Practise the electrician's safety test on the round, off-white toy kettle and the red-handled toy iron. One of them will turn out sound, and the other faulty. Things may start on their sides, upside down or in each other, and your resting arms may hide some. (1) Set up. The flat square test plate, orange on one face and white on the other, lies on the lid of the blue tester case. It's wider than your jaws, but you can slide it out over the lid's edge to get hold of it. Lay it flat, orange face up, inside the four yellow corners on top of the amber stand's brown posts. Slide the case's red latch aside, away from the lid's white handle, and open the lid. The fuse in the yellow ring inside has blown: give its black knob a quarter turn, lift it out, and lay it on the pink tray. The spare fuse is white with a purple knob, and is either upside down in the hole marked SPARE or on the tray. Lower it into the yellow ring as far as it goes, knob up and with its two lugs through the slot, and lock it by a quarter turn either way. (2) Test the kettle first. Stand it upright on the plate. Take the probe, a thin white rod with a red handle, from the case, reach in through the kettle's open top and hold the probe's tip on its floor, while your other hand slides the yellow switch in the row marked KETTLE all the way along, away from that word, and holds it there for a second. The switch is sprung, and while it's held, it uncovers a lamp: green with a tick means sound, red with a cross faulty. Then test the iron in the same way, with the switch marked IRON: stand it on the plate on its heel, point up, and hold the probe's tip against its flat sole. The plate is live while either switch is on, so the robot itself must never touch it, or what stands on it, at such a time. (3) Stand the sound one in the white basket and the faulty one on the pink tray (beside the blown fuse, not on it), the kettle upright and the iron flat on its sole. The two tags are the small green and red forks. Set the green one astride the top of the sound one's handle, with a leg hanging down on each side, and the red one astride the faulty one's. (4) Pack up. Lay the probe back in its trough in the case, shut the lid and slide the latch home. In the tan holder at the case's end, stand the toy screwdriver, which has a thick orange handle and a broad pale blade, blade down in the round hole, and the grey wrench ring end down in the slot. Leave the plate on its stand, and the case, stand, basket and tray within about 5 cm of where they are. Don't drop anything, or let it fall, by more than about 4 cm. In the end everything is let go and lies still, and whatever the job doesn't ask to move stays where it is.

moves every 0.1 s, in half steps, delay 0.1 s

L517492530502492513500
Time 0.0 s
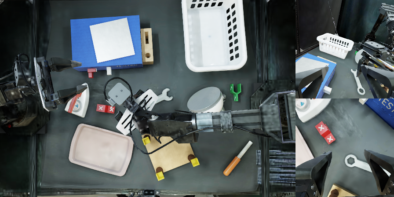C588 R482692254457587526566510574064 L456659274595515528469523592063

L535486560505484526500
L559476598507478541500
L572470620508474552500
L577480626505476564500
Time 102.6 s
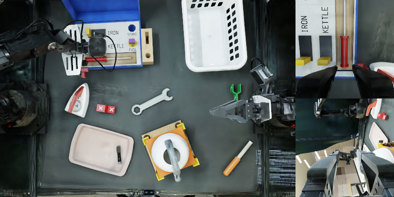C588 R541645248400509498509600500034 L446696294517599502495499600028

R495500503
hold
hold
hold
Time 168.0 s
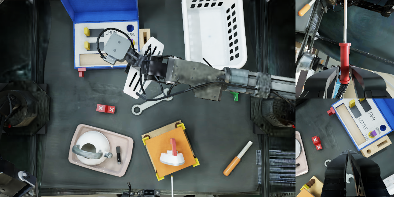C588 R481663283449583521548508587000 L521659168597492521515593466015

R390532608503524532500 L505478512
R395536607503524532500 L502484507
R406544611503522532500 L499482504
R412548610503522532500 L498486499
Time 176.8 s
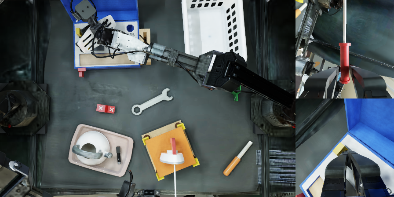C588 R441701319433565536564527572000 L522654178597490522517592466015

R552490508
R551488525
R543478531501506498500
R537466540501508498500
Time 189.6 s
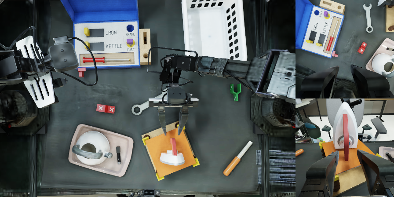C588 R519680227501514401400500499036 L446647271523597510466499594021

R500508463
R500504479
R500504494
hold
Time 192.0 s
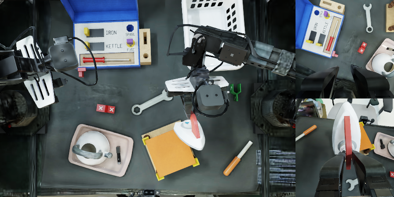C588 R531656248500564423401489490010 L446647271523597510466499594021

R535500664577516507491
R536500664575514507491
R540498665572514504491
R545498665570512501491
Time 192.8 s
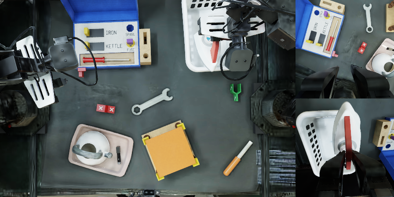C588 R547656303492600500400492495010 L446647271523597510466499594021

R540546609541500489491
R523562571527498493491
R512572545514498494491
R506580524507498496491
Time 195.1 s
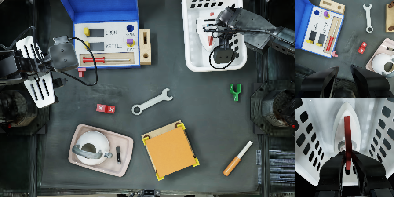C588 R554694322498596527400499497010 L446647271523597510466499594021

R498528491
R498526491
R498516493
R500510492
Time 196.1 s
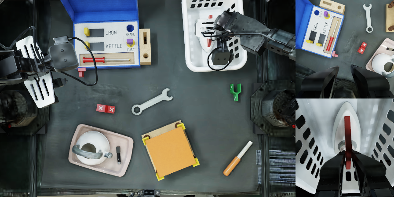C588 R554698322498596528400499496010 L446647271523597510466499594021

R500504494
R498504493
R499504496
hold
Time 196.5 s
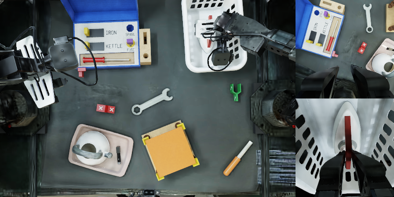C588 R554698321498596528400500495010 L446647271523597510466499594021

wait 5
R501500498500500500527
R501500498500500500527
R499498502502500501520
R502494509
R504494509
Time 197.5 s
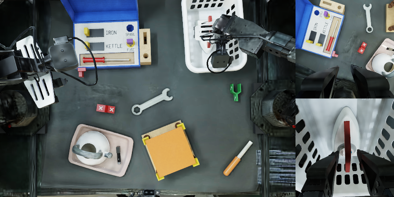C588 R554699319499596527400500495035 L446647271523597510466499594021

R504496509
R502494507
R501466498
R504438487
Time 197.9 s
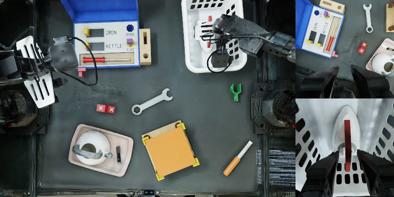C588 R554698320499596527400500495035 L446647271523597510466499594021

R500416477
R497410472499498502500
R508414448493496502500
R525420426489498501500
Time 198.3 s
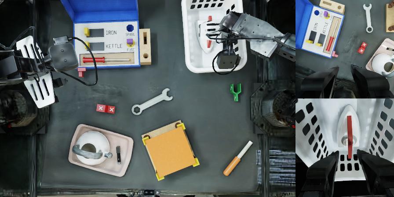C588 R556686316500596526400501497035 L446647271523597510466499594021

R543436400485498502500
R560460376479498500500
R570492364475498499500
R572516363473498499500
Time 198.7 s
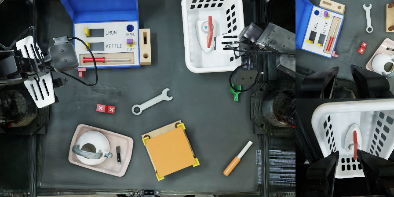C588 R567675295499599516400499497035 L446647271523597510466499594021

R567546375476500497500
R561568388476500497500
R545592413482500499500
R533610435486500498500
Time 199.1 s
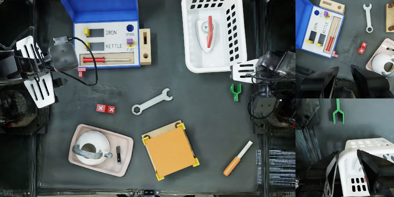C588 R577683278499600505400499497035 L446647271523597510466499594021

R520606460490500497500
R512596474493498496500
R506560487
R503530490
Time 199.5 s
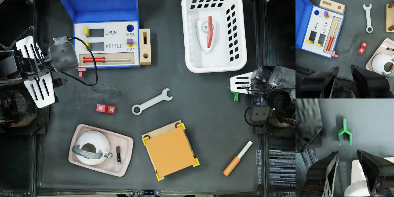C588 R580699272498600500400498497035 L446647271523597510466499594021

R502512492
R502508492
R504508493
R504508493
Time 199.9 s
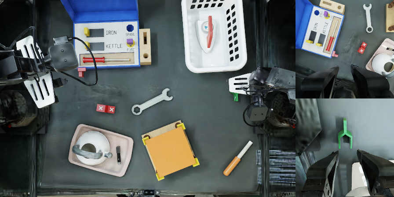C588 R580701272499600500400499497035 L446647271523597510466499594021

R504504495
R501502496
hold
hold
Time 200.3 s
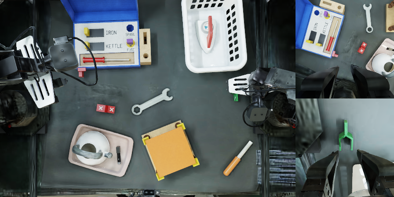C588 R580702271500600499400500496035 L446647271523597510466499594021

hold
hold
R502500501500502500515
R502500501500502500515
R500500500500500500508
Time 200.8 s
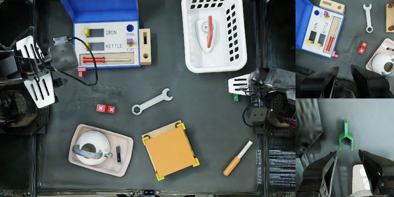C588 R580702271500600499400500497046 L446647271523597510466499594021

hold
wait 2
R500512500499504502500
R501524498499506502500
R502538499
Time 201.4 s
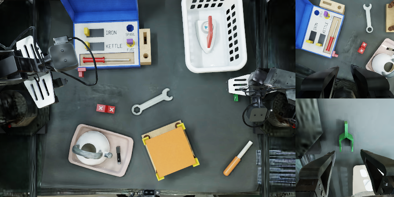C588 R580703270499600499400499498050 L446647271523597510466499594021

R502546501
R501544502
R499538502
R499524502
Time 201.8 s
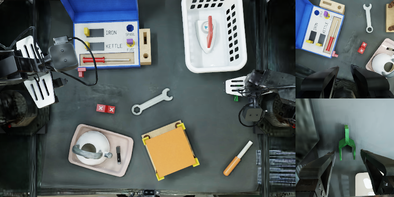C588 R580711270499600499400499499050 L446647271523597510466499594021

R499510502
hold
hold
hold
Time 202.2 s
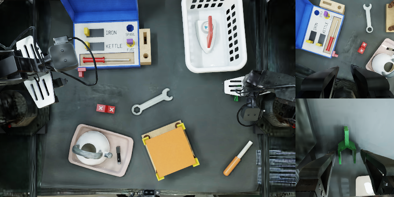C588 R580712270499600499400499499050 L446647271523597510466499594021

R502500501501500498460 L500500500500500500525
R502500501500500500460 L500500500500500500525
R500500500500500500465 L500500500500500500514
R500500500500500500471
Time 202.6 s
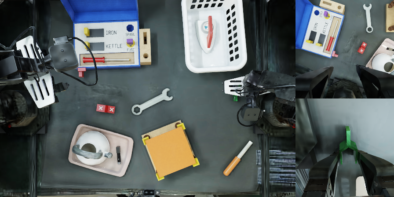C588 R580712270499600499400499499031 L446647271523597510466499594045

R500500500500500500471
R500500500500500500471
hold
R502470501 L534484504499524496500
R500442500 L569470507500548492500
R484424498497504503490 L610454515502574484500
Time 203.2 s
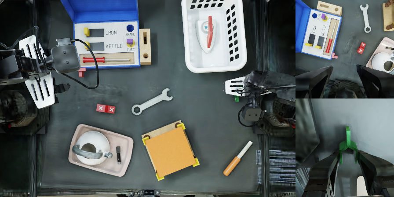C588 R581710270500600498400500499031 L449646271525597507476499597045

R470422496491508508490 L635446524506586479500
R433418487476518518490 L647446531510592472500
R401412482464526525490 L650446534512594466500
R375408487455530533490 L651454539517592461500
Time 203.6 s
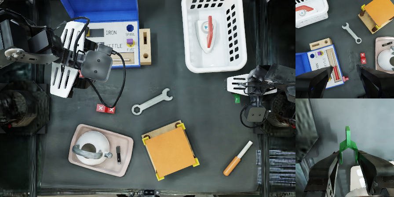C588 R575697268495599489400495506031 L472638275537593494532493595045

R363408490452530536490 L650460543520590458500
R359406506455528541490 L642474540523580457500
R359404514458526544490 L633486538523572457500
R363402530460526545490 L602502523515548469500
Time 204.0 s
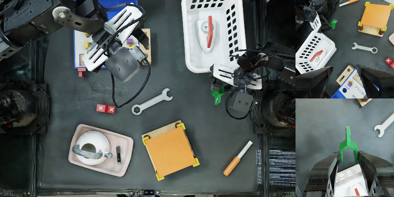C588 R551682267468587462407479529031 L501634283553583480576465555045

R366398539462526547490 L572512510508526479500
R374392556465528548490 L537506500501510488500
R380392564467526549490 L515494498500504492500
R394392572472524548490 L505486495
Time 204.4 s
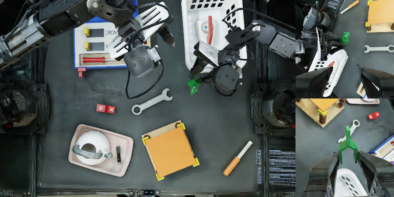C588 R532669273445568452418467547031 L510637285556580477579458545045

R406394573477522545490 L501486496
R431410561483518537490 L501486496
R449428548487514530490 L502484494
R471450529495508519490 L499486496
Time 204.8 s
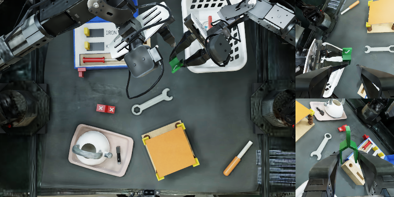C588 R517656285425546452435458563031 L511637284557579477578457545045

R484464514499504512490 L499488498
R491472504502502509490 L498490499
R493474504502500507490 L498492499
R495476503502500507490 L498494499
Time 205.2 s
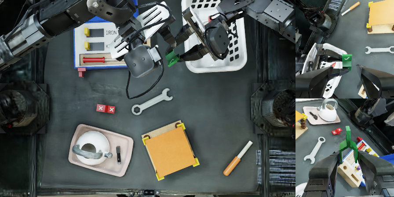C588 R515654286423543453437457564031 L511636284557579476578457545045

R496476501502500507490 L499494498
R498480501
R498484501
R498488501
